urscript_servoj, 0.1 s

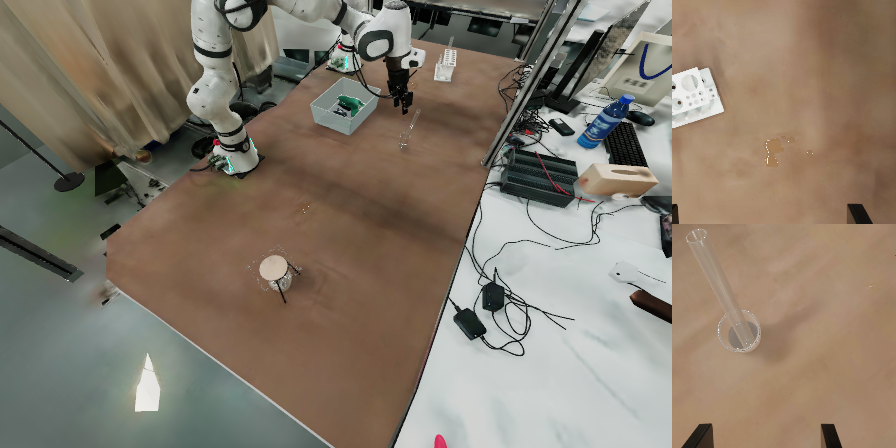R joints 17 20 18 -103 -6 135 -16, 578 -137 239, 20 17 -97, 80 -60 5, 60. L joints -2 -2 1 -88 -1 87 3, 541 526 494, 1 -4 -100, -5 -100 4, 88. Camera 857 -1136 850, -30 50 -81, 87 50 -1
servoj([0.3030, 0.3532, 0.3064, -1.7973, -0.1046, 2.3648, -0.2739]) # right
rq_move(84) # right
servoj([-0.0363, -0.0265, 0.0222, -1.5419, -0.0244, 1.5152, 0.0587]) # left
rq_move(2) # left

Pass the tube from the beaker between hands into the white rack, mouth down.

servoj([0.3536, 0.4933, 0.3318, -1.6850, -0.1489, 2.4169, -0.3516]) # right
